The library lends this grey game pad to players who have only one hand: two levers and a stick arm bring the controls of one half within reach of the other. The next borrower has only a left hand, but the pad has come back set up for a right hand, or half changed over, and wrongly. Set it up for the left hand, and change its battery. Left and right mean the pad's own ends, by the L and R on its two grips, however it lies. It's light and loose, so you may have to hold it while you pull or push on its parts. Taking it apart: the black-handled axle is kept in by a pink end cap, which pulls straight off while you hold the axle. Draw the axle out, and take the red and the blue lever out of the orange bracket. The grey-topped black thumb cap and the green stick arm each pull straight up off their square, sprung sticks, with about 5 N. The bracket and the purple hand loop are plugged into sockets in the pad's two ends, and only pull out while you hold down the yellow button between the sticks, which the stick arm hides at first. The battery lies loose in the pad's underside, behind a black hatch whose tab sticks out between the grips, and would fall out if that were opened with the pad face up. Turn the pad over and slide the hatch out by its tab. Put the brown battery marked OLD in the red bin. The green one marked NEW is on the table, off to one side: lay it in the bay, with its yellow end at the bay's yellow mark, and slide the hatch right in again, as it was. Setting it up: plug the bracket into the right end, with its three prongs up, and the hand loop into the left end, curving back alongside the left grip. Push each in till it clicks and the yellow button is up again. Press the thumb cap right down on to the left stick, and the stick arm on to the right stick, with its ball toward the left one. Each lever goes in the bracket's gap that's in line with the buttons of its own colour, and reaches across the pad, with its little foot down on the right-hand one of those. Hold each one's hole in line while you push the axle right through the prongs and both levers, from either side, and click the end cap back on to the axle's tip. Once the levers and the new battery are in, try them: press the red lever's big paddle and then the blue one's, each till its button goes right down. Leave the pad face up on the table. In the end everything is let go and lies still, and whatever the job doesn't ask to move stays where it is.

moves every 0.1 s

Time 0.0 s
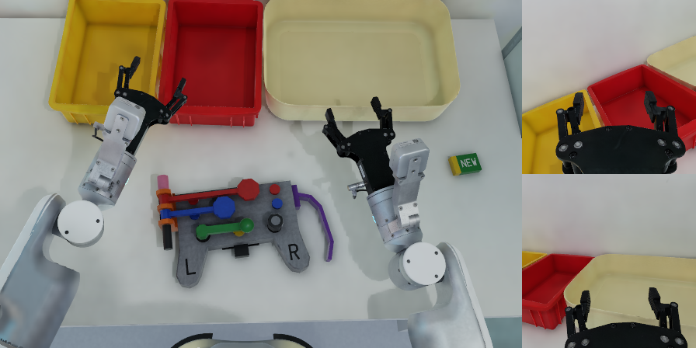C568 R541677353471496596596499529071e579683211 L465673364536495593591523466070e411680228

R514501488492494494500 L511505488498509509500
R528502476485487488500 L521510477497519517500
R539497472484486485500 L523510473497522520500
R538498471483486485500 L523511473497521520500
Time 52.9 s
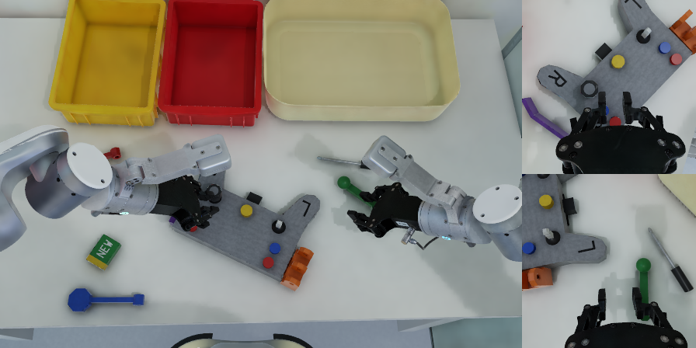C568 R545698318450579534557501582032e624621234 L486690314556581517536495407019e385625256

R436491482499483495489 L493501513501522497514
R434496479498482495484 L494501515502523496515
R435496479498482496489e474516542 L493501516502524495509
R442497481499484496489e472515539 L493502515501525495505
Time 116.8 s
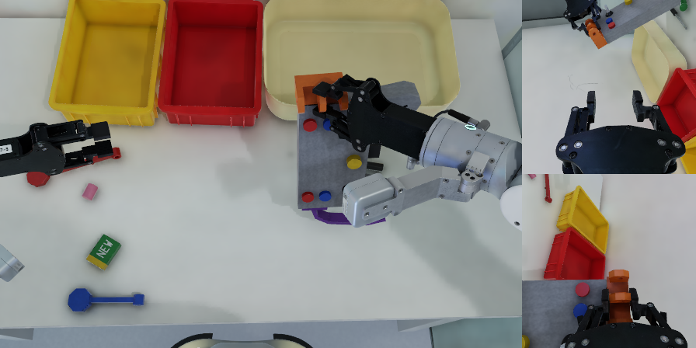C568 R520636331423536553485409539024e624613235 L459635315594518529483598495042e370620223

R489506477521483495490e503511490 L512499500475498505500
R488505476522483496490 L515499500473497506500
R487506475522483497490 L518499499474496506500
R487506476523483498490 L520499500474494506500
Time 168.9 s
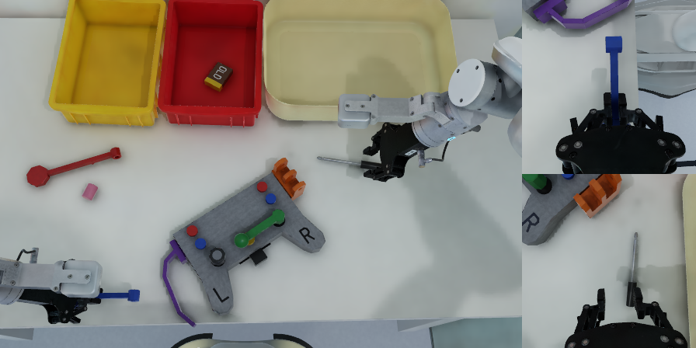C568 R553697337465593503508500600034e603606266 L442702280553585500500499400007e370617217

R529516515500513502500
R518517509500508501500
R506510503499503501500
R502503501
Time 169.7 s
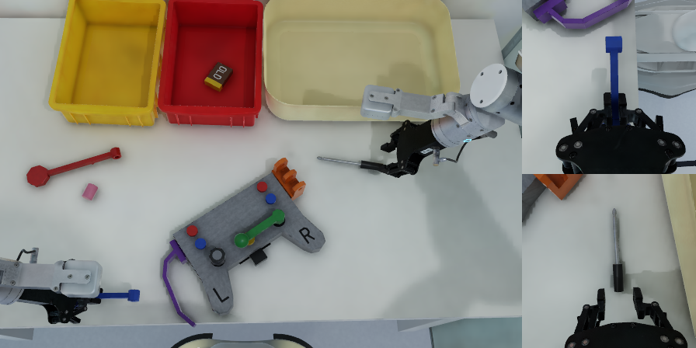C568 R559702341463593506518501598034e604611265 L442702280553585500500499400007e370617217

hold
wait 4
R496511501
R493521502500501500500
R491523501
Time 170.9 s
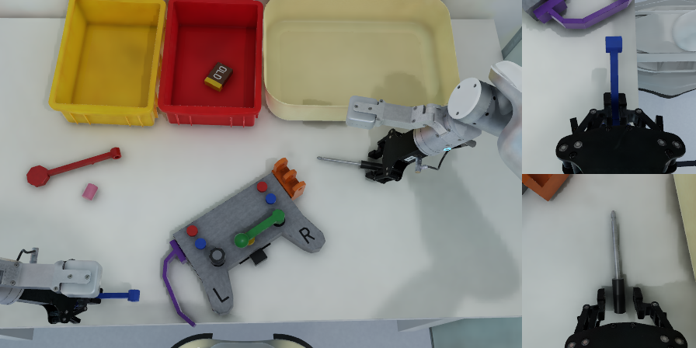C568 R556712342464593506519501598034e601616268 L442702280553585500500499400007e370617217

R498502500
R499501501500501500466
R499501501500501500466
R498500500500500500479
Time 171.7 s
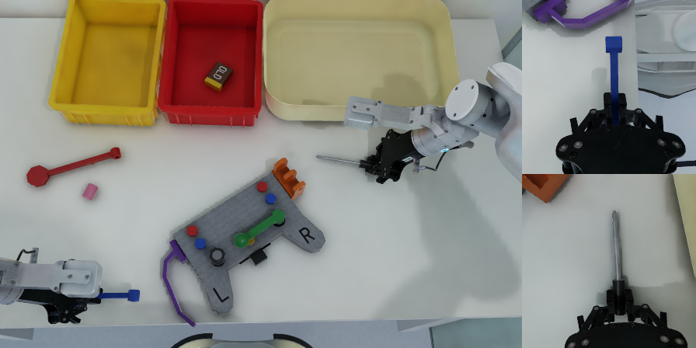C568 R555712342464593507519501598013e601615268 L442702280553585500500499400007e370617217

R500480500
R501477502
R501481502
R500486501
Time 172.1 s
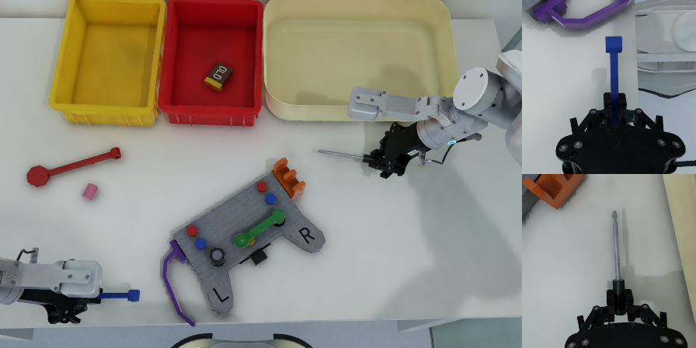C568 R555705342464593506519501598013e602612267 L442702280553585500500499400007e370617217

R500489501
R500493501
R501497501
hold
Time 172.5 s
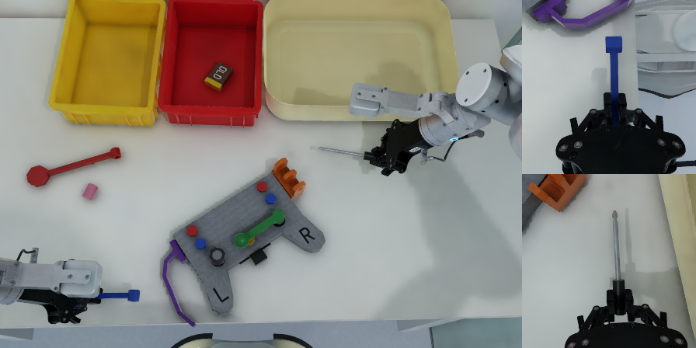C568 R555703342464593507519501598013e602611267 L442702280553585500500499400007e370617217

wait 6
R497475495498503501490 L514480509500496502493
R495451490497506502490 L528460517500492503493
R488452481494513506490 L544467528501491503493
R484466468490518508490 L552485533501488504493
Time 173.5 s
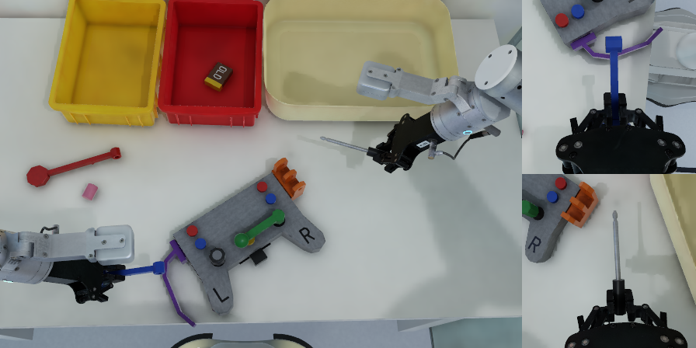C568 R552687335460591504534510594013e608606260 L456691289549587506516498401007e372614228

R483485461488520509490 L555496532500488505493
R481494461488521509490 L556499531499488505493
R482501458487521509490 L555501532499488505493
R482502458487521509490e520521471 L556500532499488505493e543515562
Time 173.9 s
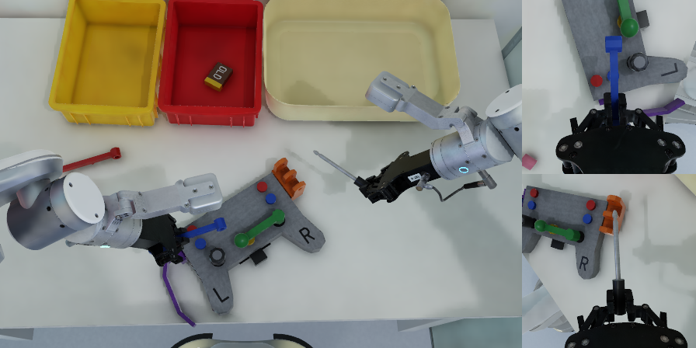C568 R545684319449586504559532574013e617609250 L478691303540591514536498407007e385613255

R483512458486520509490 L557500532499487505493e550518557
R482522458486520509490 L559500532499487504493
R489534469490514505490 L552503529499489504493
R495540481495506503490 L546506527500490503493
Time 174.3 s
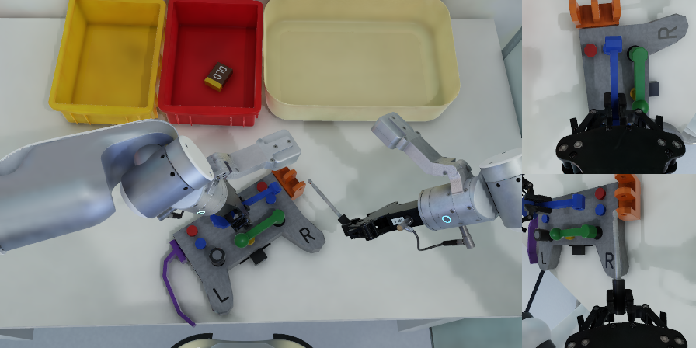C568 R539693306441581505570548553013e621616241 L500692315531593519553499415007e405618275

R497535489497503502490 L532510520500493502493e540489521
R499528491497503501490 L521512513500495501493e530485513
R499515496 L506508509501497503493
R499506497 L501502503
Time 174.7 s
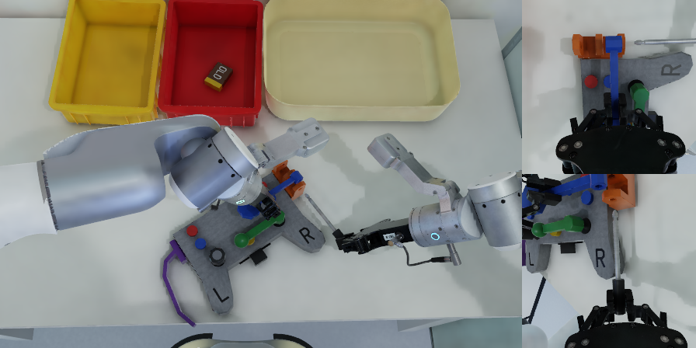C568 R539702304440580505571550549013e621619241 L508695319528594520558500419007e416615280

R499502499
R500502499
hold
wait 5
R498500501 L500503501499501501493
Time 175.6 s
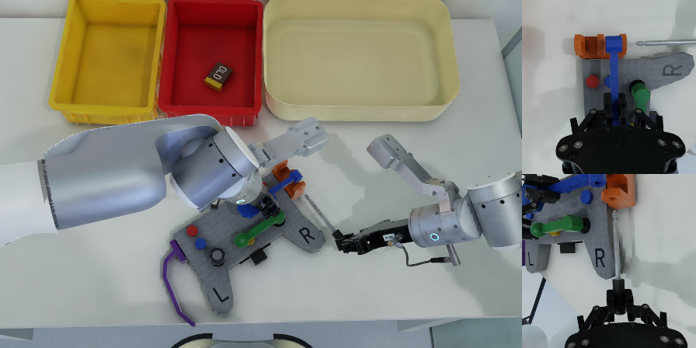C568 R538702304440580504571551549013e621619241 L508695320527594520558501419007e417615280

R496501503501501500490 L499507502498502503493
R495501504 L500508501
R495500503501501501490 L500509500e505490501
R496499504 L500511499e504488501
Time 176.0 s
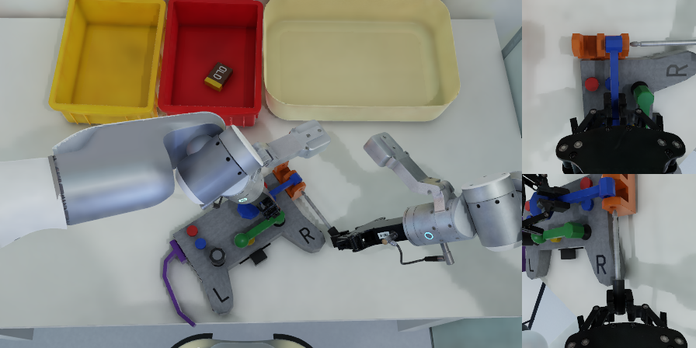C568 R537702305440579506572550548013e621619242 L508698320526595518557500418007e419614281

R497500505 L498510501
R497500505 L500508500
R497499504 L501506500
R498499503 L501504499
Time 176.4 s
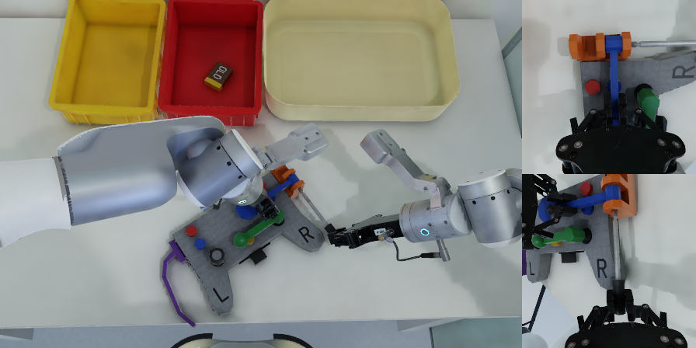C568 R535703306439579506571551548013e620619244 L507701321525595519557501418007e420613282

R499499503 L501502498e503491500
R499499503 L501501498e503490500
R500499502
L502500498
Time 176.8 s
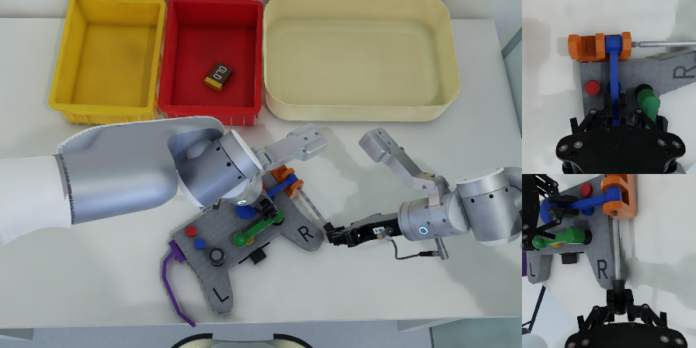C568 R535702307439579506571551548014e620619244 L507702321525595519557501418007e421611282

L502500498
L502500498
L501500499
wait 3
R500500501 L500500500500500499493
R499501502501500500490 L500500500501499498493
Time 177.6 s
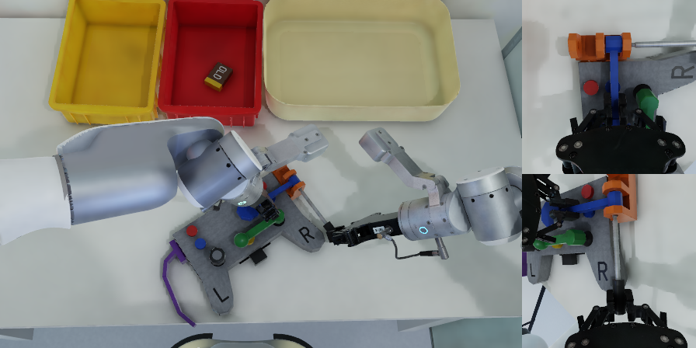C568 R535702307439579507571550548013e620619244 L508702320526595519557501418007e421611282

R498501503
R498501502 L498500501
R497501503 L498500501
R495501505
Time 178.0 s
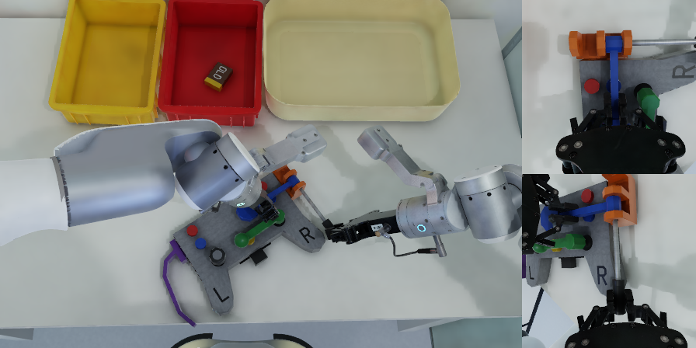C568 R535703308439579507571550549013e619620245 L507702320527594519557500418007e420611281

R494501507 Le500494499
R494501508 Le501493500
R494500507
R495500507
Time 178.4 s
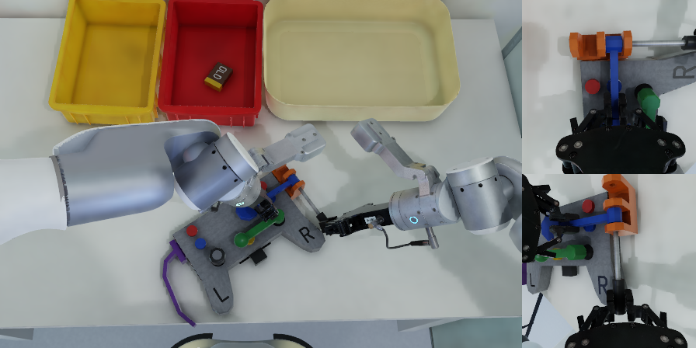C568 R532703311439579507571550549013e618620248 L507702321527594520558501418007e420610281

R496500506
R497500504
R498500502
hold
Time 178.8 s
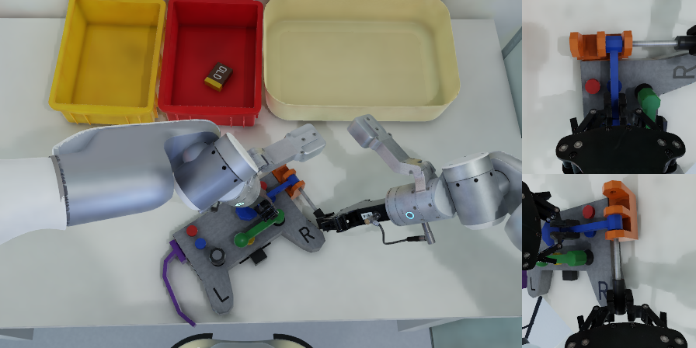C568 R531703313439579507571550549013e617620250 L507702321527594520558501418007e420609281

hold
hold
L500500500501500499514
L500500500501500499511
L499500501500500500508
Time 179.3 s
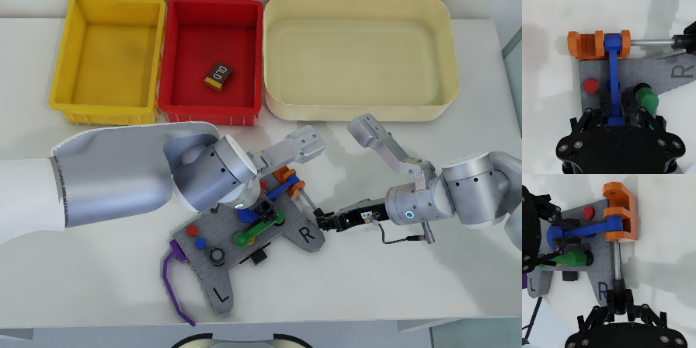C568 R531703313439579507571550549013e617620250 L507702320527594520558501418016e420609281

hold
hold
hold
L493483502
L485467504500501499500
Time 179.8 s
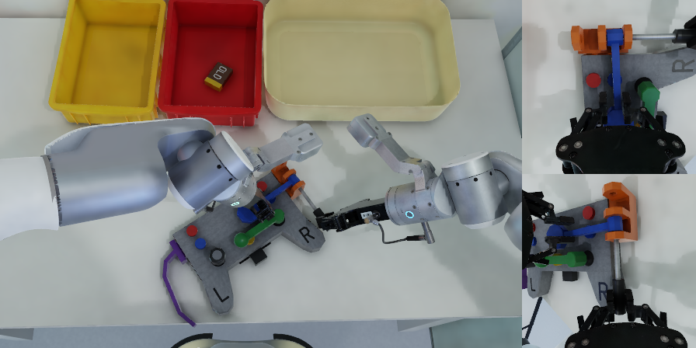C568 R531703313439579507571550549013e617620250 L506700320527594519557500418017e419608281

L463476511502503497500
L444496514502505497500
L434508513501504497500
L435507513501504497500
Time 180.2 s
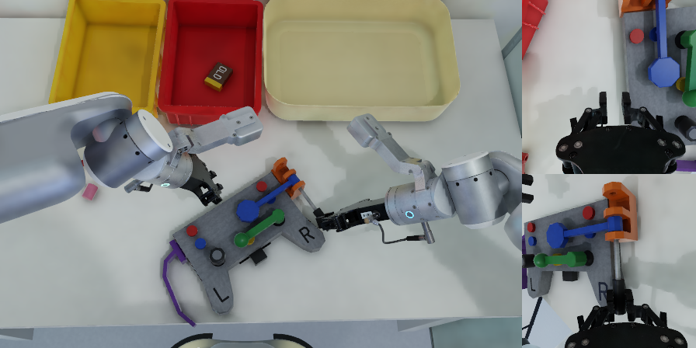C568 R531703313439579507571550549013e617620250 L483696326534592519550500413017e401606271

L435507513500504497500
L435507515501504497500
L433507515502504497500
L433507514501503497500e477509477
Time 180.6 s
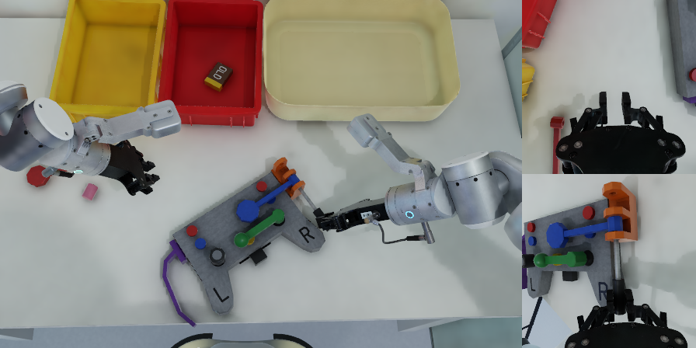C568 R531703313439579507571550549013e617620250 L456699331540590518542499409017e389606261

L433507515501503498500e482512481
L435507515501503497500
L441507514501503497500
L445508512501503498500
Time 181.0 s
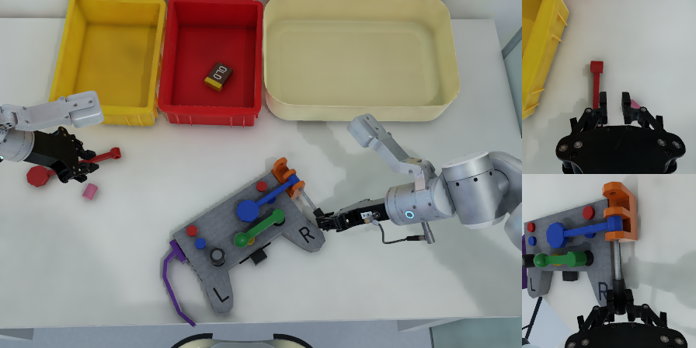C568 R531703313439579507571550549013e617620250 L432701336545588517536499407017e384609255

L459506508
L469505506500500500500
L485502503
L495501501
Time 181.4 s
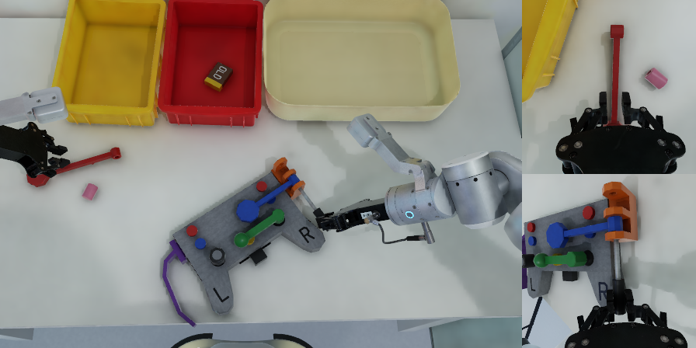C568 R531703313439579507571550549013e617620250 L421702338546587517535499406017e384611256

hold
hold
L505510501500502500500
L511519502
L512520502500502500500
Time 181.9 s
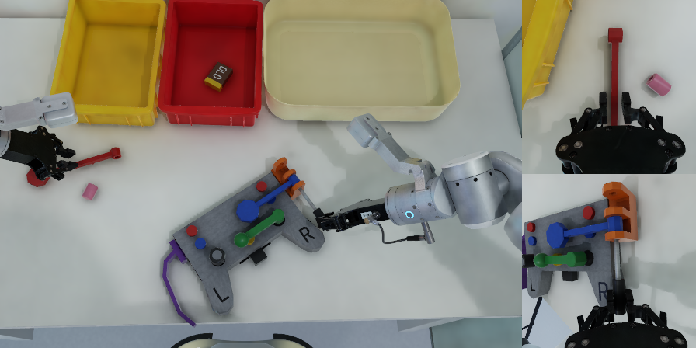C568 R531703313439579507571550549013e617620250 L424707339546588515533499406017e386613258

L510517502
L507512502500501500500
L505508501
L503503502
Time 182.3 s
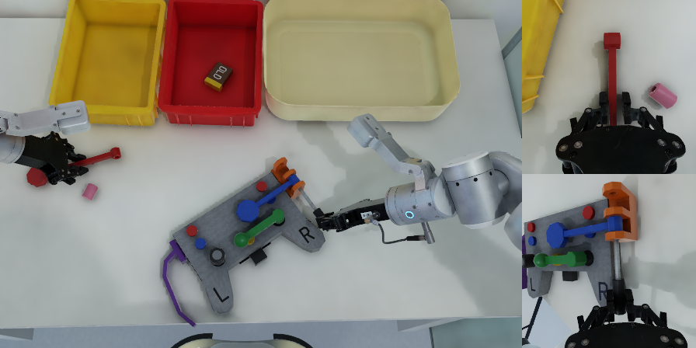C568 R531703313439579507571550549013e617620250 L427712339546588514531499405017e388615261

L502501502
L501500502500501499482
L501499502500501499482
L500499502500500500492
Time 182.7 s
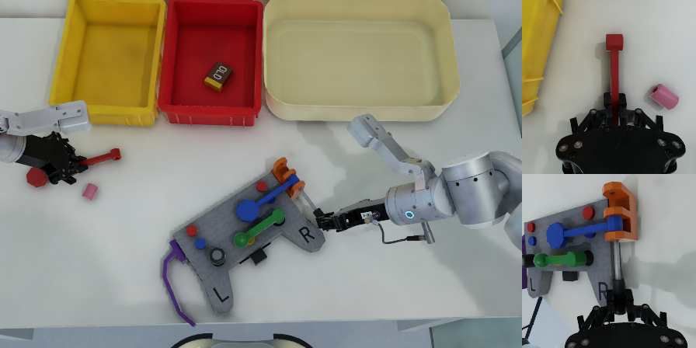C568 R531703313439579507571550549013e617620250 L427713339546588514530499405007e388616261

L501499501501500500493
L501499501501500500493
L500499501500500500493
L500489501
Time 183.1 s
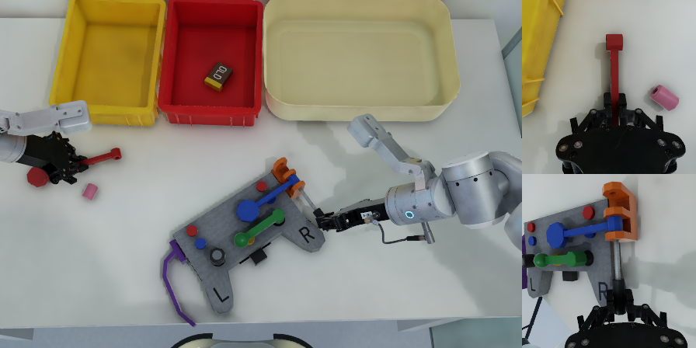C568 R531703313439579507571550549013e617620250 L427712339546587514531499405007e388616261

L500479501
L500478501
L500482501e494497493
L500487500e495499494
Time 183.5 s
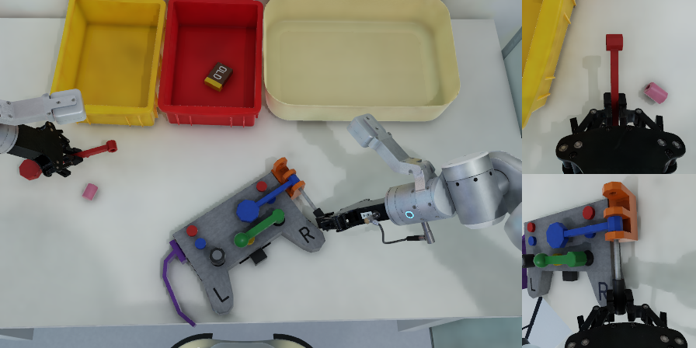C568 R531703313439579507571550549013e617620250 L427704339546588514531499405007e387613259

L501490500
L500495499
hold
hold
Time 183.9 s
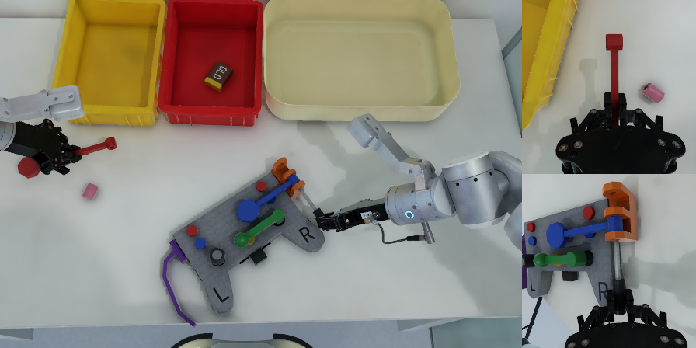C568 R531703313439579507571550549013e617620250 L427702339546587514531499405007e386612258

hold
L525498496499497501493
L550495491499494503493
L564492487499495503493
L563492487499495503493
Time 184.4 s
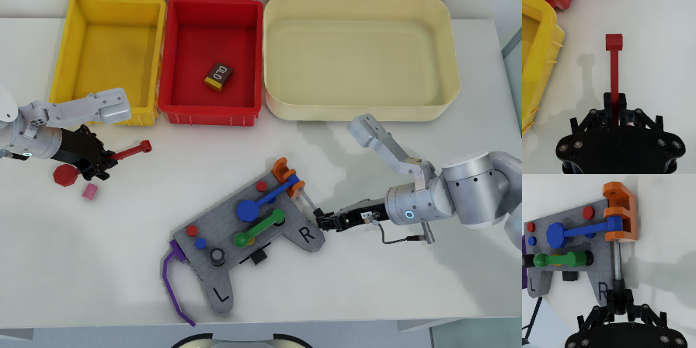C568 R531703313439579507571550549013e617620250 L443701337541589517539499408007e387610259

L563493487499495503493
L563493487499496503493e515509516
L563494486498496503493e519513519
L564494486498495502493
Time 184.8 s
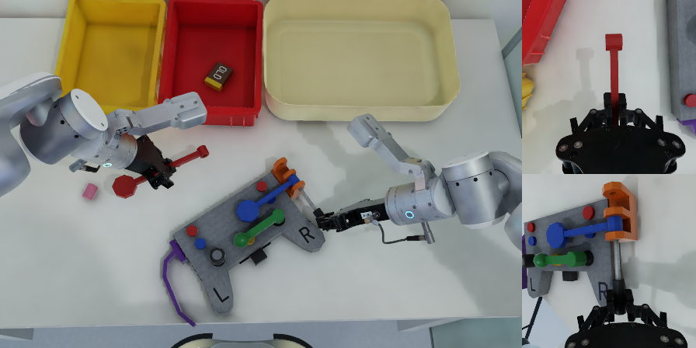C568 R531703313439579507571550549013e617620250 L471698332534592519549500413007e394613267

L563495486499495503493
L563495487499495503493
L556495487498496502493
L549496490499496502493
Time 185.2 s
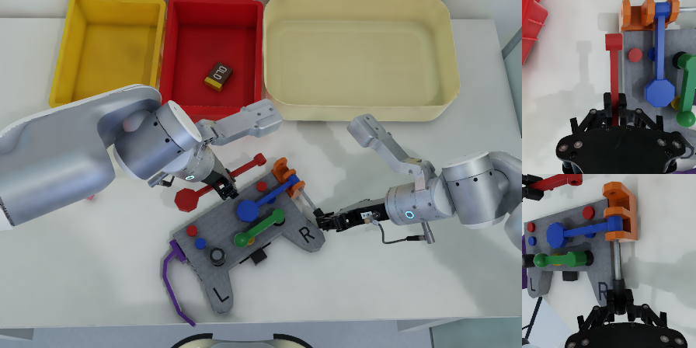C568 R531703313439579507571550549013e617620250 L492696327529594519555500417007e406618275

L535498494499497501493e530489515
L527498494499498501493e525480511
L508499502501498503493
L503500501
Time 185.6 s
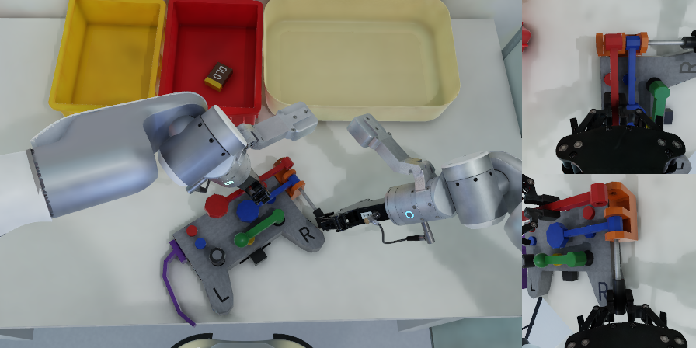C568 R531703313439579507571550549013e617620250 L504694325527594519558500419007e416614280

L498502501
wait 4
L500504501
L500509501501501500493
L500510499
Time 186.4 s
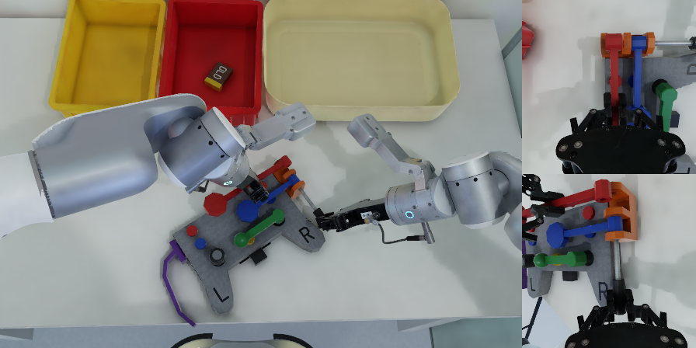C568 R531703313439579507571550549013e617620250 L503697326526594521558501419007e416614280

L500510498e505490502
L501510498e507488502
L498512499
L500509500
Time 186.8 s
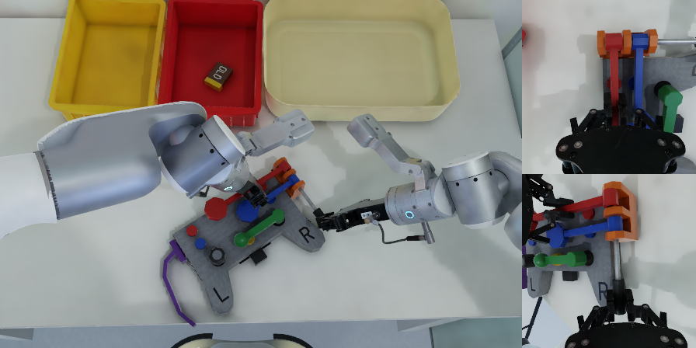C568 R531703313439579507571550549013e617620250 L503700326527594520558501418007e417612281

L500507499
L500504499e503496501
L500502499e503495501
hold
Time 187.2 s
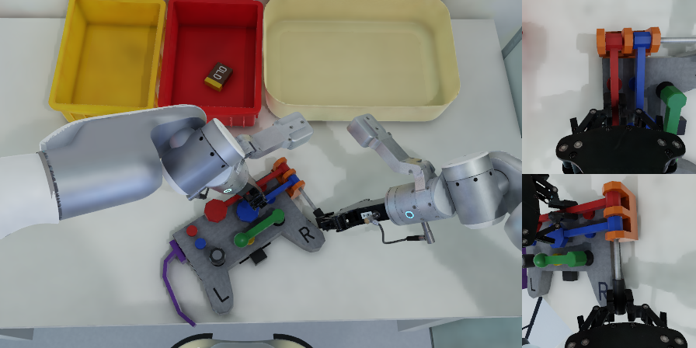C568 R531703313439579507571550549013e617620250 L503702326526594520558501419007e418612281

hold
hold
R500500501500499500490 L502500500499500500493
L502500500
R501500501
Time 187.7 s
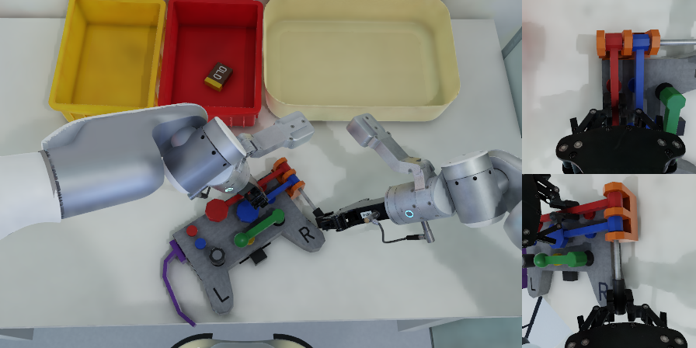C568 R531703313439579507571550549013e616620250 L503702326526594520558501419007e419611281

R501500501500499499490 Le504492501
R499500503 Le505491501
R498500506
R496500507
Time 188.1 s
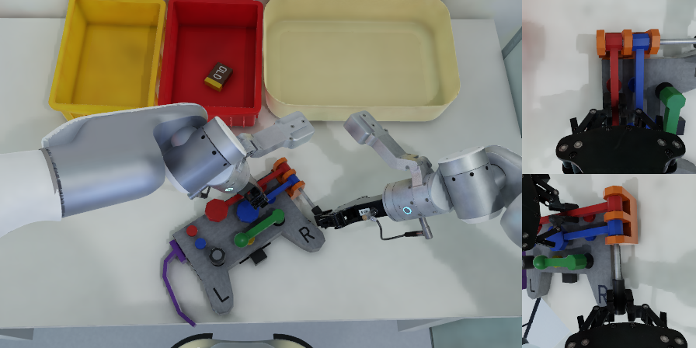C568 R530703314440580506571550550013e615620252 L503702326526595519558501418007e419610281

R495500508
R495500509
R494500509
R494500509 Le505492501
